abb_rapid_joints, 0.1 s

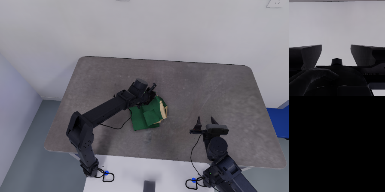R joints 34 19 19 -6 33 4, 247 -252 226, 99 4 -12, -3 100 2, 60. L joints -36 99 78 -20 8 -78, 392 3 179, 52 -55 -66, -41 51 -75, 12. Camera -138 25 972, 55 4 -83, 8 -100 1
T_ROB_R: MoveAbsJ [33.7,19.4,18.7,-5.8,32.9,3.9], vmax, fine, tool0;
T_ROB_R: g_MoveTo 60.2;
T_ROB_L: MoveAbsJ [-36.4,98.6,77.5,-19.7,7.9,-78.3], vmax, fine, tool0;
T_ROB_L: g_MoveTo 11.8;

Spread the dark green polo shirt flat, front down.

T_ROB_R: g_MoveTo 60.0;
T_ROB_L: MoveAbsJ [-36.2,90.6,72.2,-12.8,3.9,-81.5], vmax, fine, tool0;
T_ROB_L: g_MoveTo 0.0;
